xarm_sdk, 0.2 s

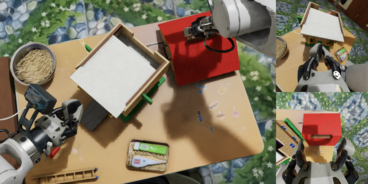R 509 -218 149, 34 5 -94, 13 -99 0, 112. L 352 119 141, 56 -74 -37, -69 -66 28, 0. Camera 164 8 949, 25 -4 -97, -14 -99 0
right.set_servo_cartesian([508.9, -217.7, 149.4, -179.7, -19.9, 7.4])
right.set_gripper_position(757)
left.set_servo_cartesian([351.9, 118.8, 140.9, 142.1, -62.4, -11.5])
left.set_gripper_position(0)

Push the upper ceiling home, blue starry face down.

right.set_servo_cartesian([508.9, -217.8, 149.5, -179.7, -20.0, 7.4])
right.set_gripper_position(756)
left.set_servo_cartesian([351.5, 110.9, 140.4, 178.4, -65.0, -47.7])
